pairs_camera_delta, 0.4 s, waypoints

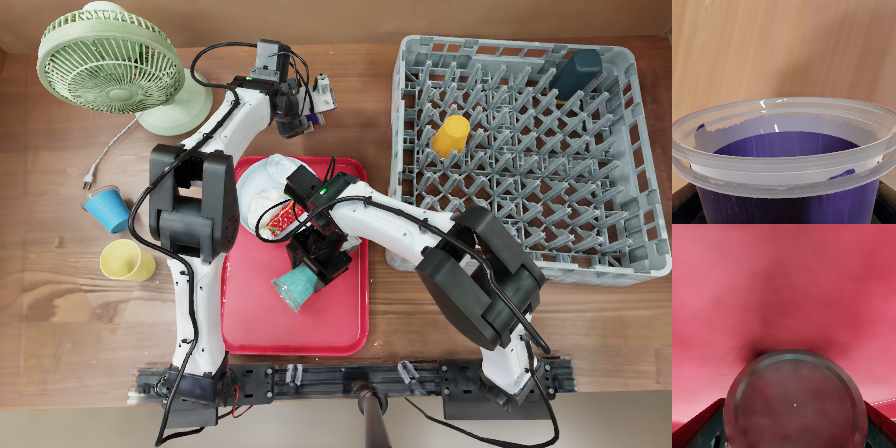R -54 100 749, -35 65 67, 70 66 -28, 58. L -73 -247 865, 29 -15 94, 28 96 7, 63. Camera 783, -1 -30 -96

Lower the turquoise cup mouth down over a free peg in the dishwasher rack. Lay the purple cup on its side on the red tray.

R: position x=+3 y=-17 z=-48 rotation rx=+2.4 ry=-1.7 rz=+2.5 grip=-2 | L: position x=+0 y=-7 z=-36 rotation rx=+1.2 ry=+0.1 rz=-1.3 grip=-2
